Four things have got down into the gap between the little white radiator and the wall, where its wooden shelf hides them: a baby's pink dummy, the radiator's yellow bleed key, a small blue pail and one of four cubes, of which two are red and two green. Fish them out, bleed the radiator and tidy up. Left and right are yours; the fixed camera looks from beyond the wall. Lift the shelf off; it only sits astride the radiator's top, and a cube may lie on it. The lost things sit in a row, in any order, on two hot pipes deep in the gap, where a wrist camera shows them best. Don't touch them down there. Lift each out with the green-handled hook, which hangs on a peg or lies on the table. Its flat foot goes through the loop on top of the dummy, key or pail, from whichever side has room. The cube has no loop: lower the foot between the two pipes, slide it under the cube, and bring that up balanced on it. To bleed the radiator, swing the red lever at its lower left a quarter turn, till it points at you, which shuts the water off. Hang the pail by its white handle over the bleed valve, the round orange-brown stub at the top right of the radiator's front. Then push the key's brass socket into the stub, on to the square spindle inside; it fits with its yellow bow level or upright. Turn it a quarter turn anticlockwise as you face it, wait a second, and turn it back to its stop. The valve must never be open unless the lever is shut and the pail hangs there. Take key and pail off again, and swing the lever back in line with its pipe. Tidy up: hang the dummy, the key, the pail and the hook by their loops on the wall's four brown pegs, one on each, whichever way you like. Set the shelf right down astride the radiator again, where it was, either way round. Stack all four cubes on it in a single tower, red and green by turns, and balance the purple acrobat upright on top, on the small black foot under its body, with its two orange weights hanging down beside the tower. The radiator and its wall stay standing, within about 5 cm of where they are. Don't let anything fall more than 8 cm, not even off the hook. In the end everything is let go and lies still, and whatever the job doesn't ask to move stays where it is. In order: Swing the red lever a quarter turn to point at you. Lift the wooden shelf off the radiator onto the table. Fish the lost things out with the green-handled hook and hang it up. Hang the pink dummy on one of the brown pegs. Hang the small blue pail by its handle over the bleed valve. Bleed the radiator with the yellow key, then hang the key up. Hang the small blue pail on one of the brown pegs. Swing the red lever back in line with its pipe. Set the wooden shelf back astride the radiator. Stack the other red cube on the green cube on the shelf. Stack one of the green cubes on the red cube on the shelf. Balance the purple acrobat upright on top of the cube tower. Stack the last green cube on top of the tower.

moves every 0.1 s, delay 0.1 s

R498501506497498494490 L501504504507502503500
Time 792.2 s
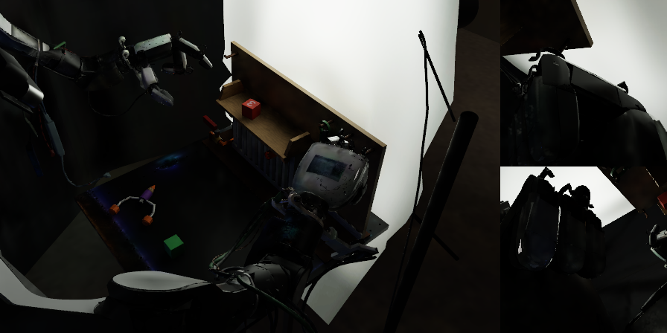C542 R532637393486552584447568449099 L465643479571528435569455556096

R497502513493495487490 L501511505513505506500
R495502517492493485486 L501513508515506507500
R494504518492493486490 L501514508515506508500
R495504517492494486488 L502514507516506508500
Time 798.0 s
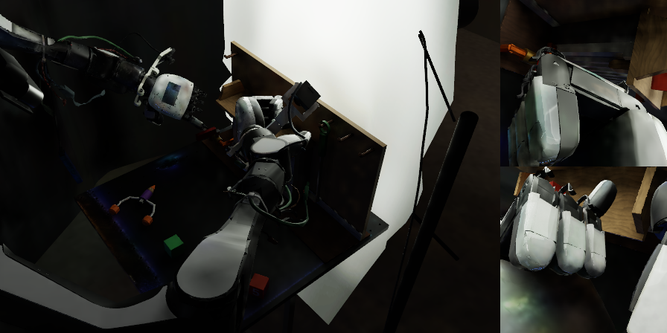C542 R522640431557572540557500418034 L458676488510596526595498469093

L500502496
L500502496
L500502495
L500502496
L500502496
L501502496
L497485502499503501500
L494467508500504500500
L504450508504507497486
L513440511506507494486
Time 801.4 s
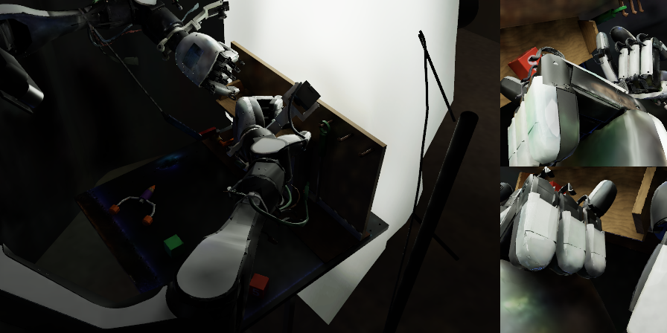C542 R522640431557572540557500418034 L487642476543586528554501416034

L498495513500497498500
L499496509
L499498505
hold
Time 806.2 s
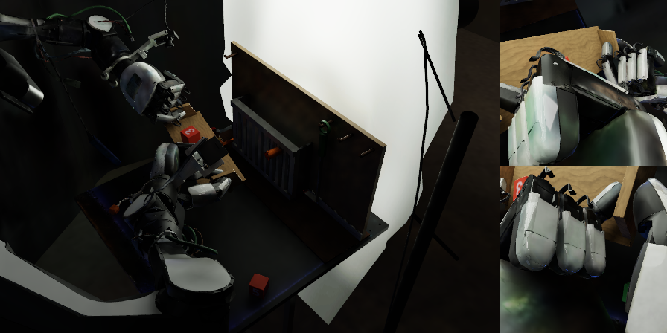C542 R487657412563573528542498409008 L460655467550583523543500409008

R486528494 L490531494
R492528497501500498495 L494531497500500501496
R495527499 L496530499
R497516500 L498519500
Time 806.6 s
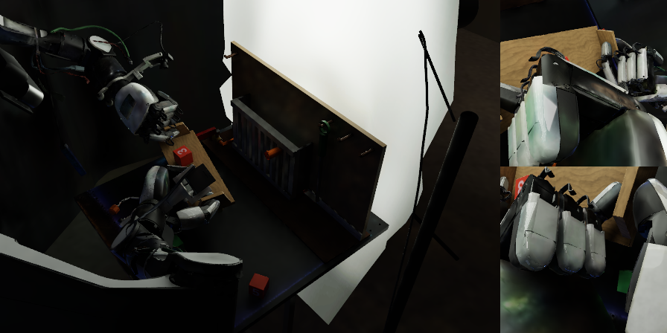C542 R482668409562573528542499409008 L456667464550584522540500409008

R498512501 L499515500
R500509502 L500513500
R499511502 L499514499
R499509501 L500512499
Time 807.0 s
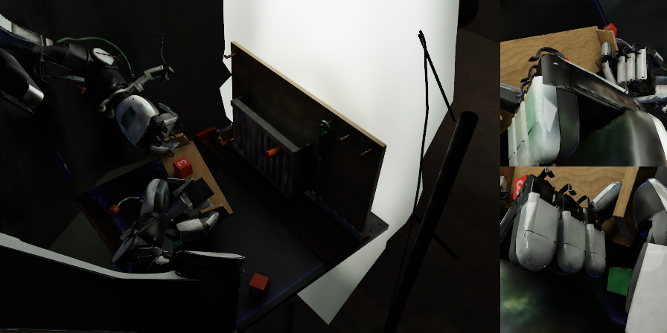C542 R481675409562573527541499409008 L455673464549584522541500409008

R500507501 L501510500
R500503502 L501506500
R500502502 L501505501
R501502503 L501506500
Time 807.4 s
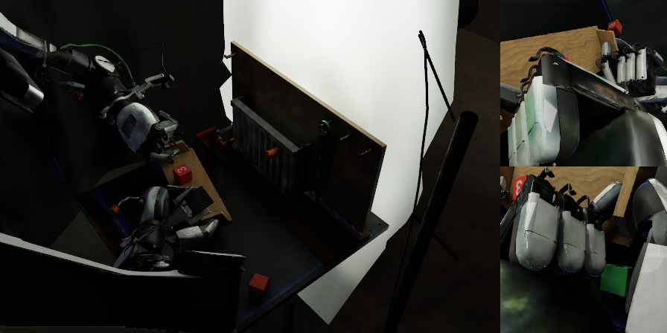C542 R481679408562573527541498409008 L455677463549585522541500409008

R501504502 L501506501
R501504502 L501506501
R501502501 L501504501
L501502500
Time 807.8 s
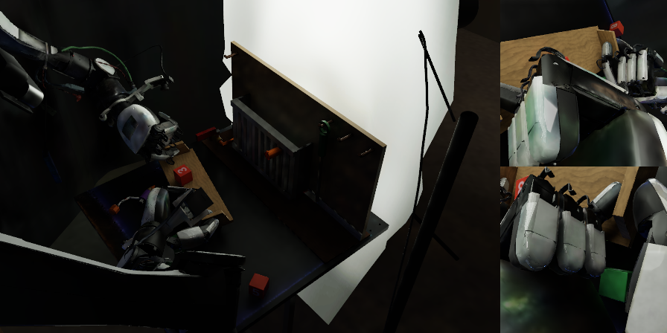C542 R481680409564571529542500409008 L455679464549584522542499409008

hold
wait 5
R500501500500501501521 L501501500499501500522
R500501500500501501521 L501501500499501500522
R500500500500500500514 L501501500500500500514
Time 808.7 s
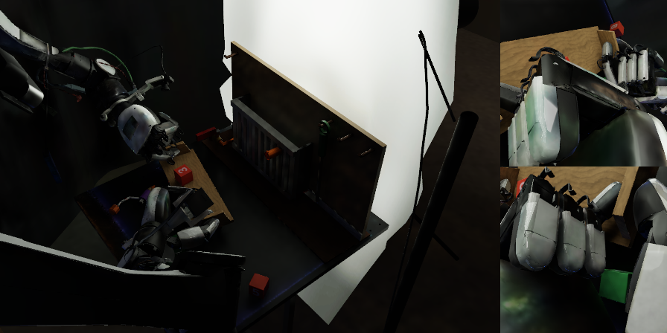C542 R482680409563572528541500409011 L455679464549584522541499409011

R499497501501499499510 L500499499499500499510
R499478500500499498507 L499477501500499500508
R499459499499499498506 L498457502501499501507
R512459503498499496509 L510452510504497501518
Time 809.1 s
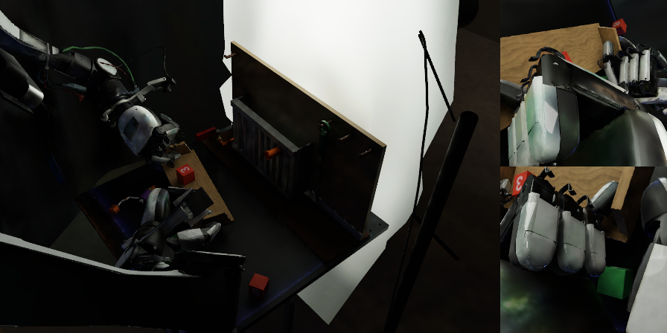C542 R481678409563572527541497409019 L455677463546586521541500409020

R526469505496500493508 L519461521506494503517
R531479505494501493507 L525470523507494503513
R532481506494500495509 L527472519506495504521
R532480508495498496509 L529472515506496505518
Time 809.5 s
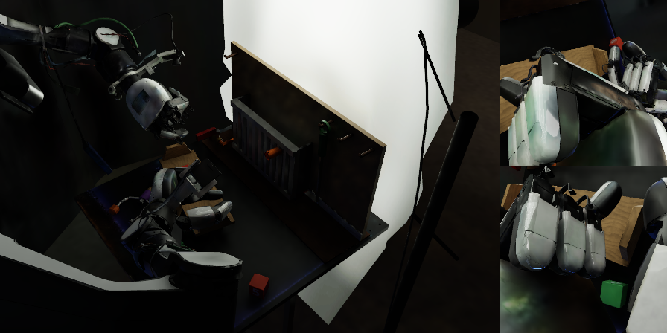C542 R488667411569569524543488410022 L460664469537588529547509412034

R532481507496499496508 L530473513506497504514
R533481506498499497510 L531474512505497504519
R532481507499498500509 L530474512505497505517
R532481507500498499507 L530474511505497505513
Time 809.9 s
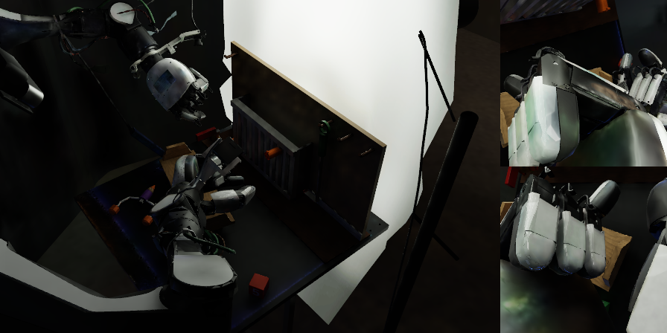C542 R499660414571567523546481413028 L469655476526589538553520417049

R534480507502498500509 L530475510505498505508
R535480508503497500509 L530476509505498506506
R532481507503497500507 L527480507504498505505
R532482507506497503507 L520486501503500503500
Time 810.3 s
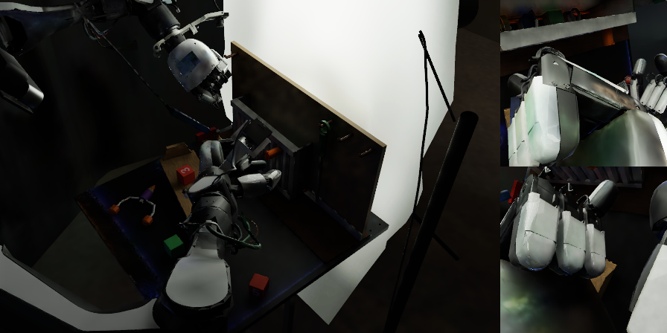C542 R510653418570566527550482415032 L477646483516588545556530423056

R530484508508496504507 L513492497
R528486507508498506506 L507495498501501502500
R518491504504500503505 L503497500
R513492504504499501505 L502498499
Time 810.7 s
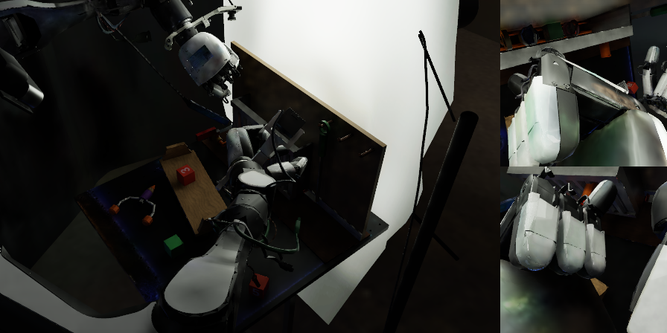C542 R522647420567566535554491416034 L482643483513587548555534424056

R510492506505497500505
R512494505504498501505
R512495503503499501500
R509495502503499500500
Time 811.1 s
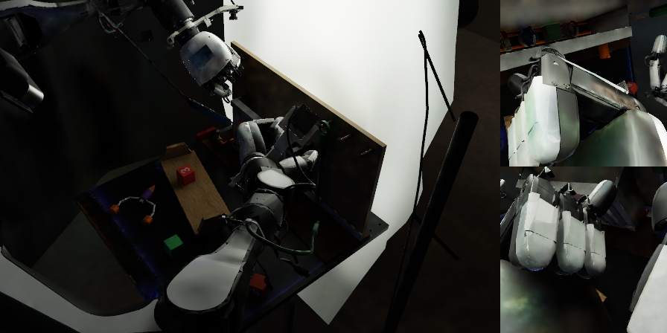C542 R526644422565564541556496417035 L482643483513587548555534424056

R507496503
R506497502502499500500
R506496503503499500500
R506496503
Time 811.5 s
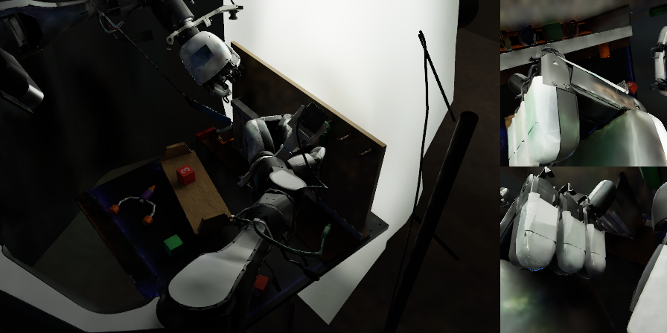C542 R529642422565562544557499418035 L482643483513587548555534423056

R505497502501499500500
R502498501
hold
hold
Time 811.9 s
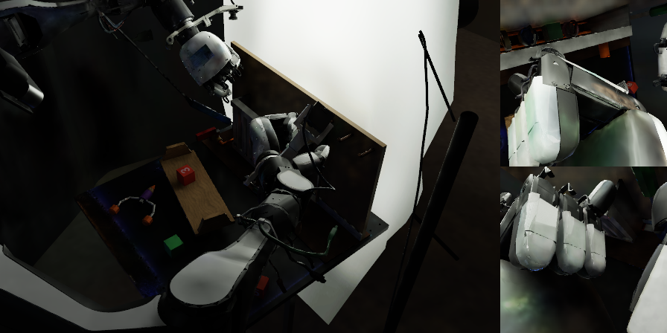C542 R530642423564562545558500418035 L482643483513587548555534423056

hold
R504500507501500500494
R508501512501500500494
R508502514
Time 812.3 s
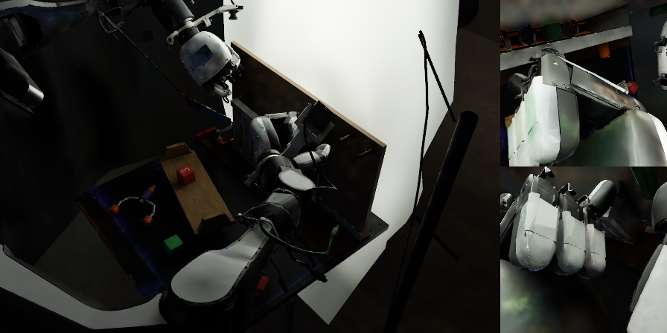C542 R531642424564562546558500419035 L482643483513587548555534423056

R505502511
R504501509500500499495
R505501507500500499495
R506500506
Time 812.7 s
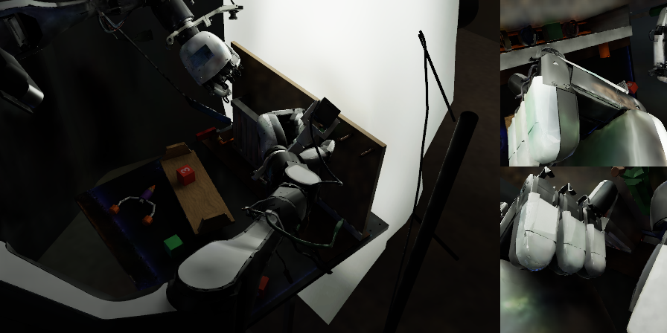C542 R534643427565561546558500418032 L482643483513587548555534423056

R506500506
R506500506
R505501505
R502500503500500500472
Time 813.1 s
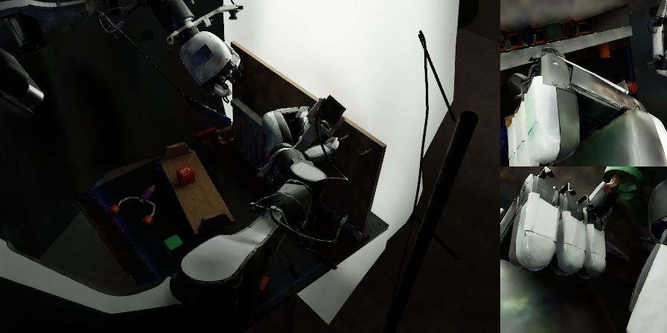C542 R536643429565561545557500418030 L482643483513587548555534423056

R500500502500500500472
R499500501500500500485
R500500501500500500489
R499500501500500500489
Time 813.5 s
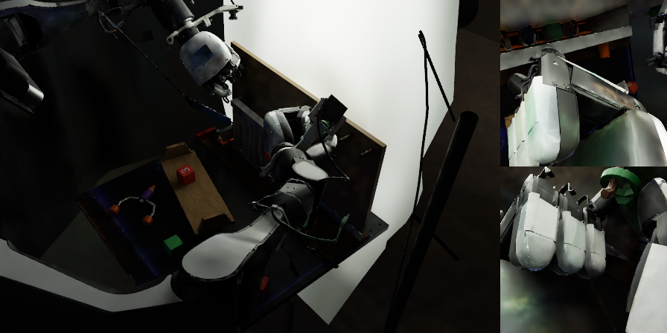C542 R537643430565561545557500418014 L482643483513587548555534423056

R499500501500500500489
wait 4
R501496499
R503491497
R499490494
R494491491
R490494489
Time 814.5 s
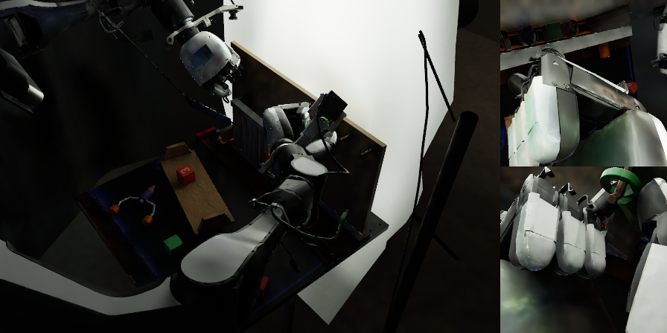C542 R535640429564561546558500418014 L482643483513587548555534423056

R488493488
R484494483499501500490
R480496480497501500490
R478483483499501499490
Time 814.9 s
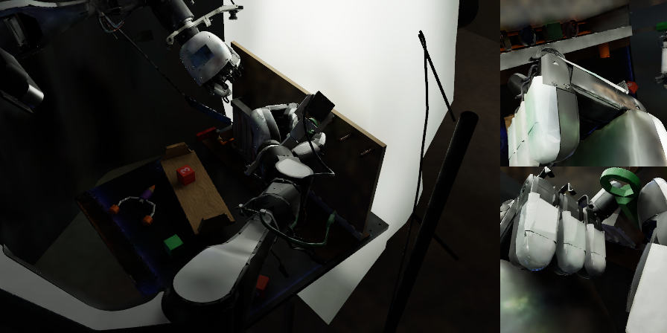C542 R528639424564563544558499418014 L482643483513587548555534423056

R477469487
R477455493503501498490
R478448496504501498490
R478444502504499496490
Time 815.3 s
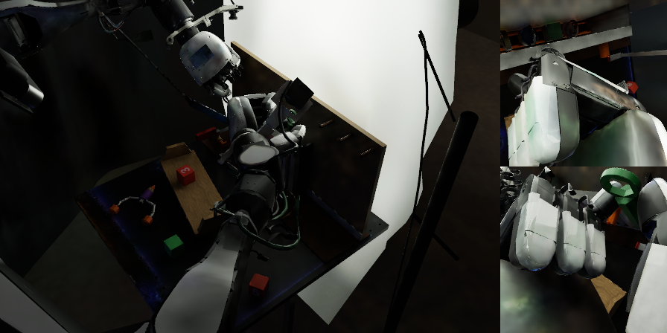C542 R519629422562565543557500418014 L482643483513587548555534423056

R477444507503498495490
R483448518502499496490
R489451527502499496490
R499468536502498496490
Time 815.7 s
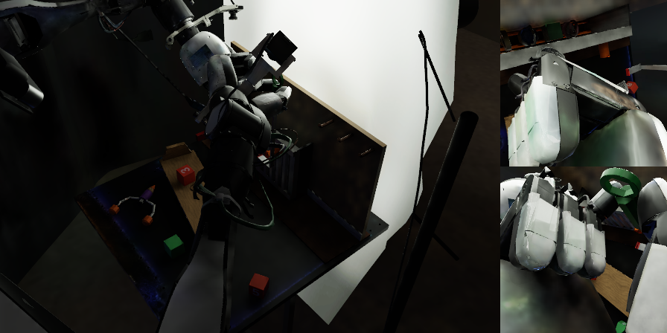C542 R513611425563564544556502417014 L482643483513587548555534423056

R508485538501499497490
R511498534
R506501522
R505502518
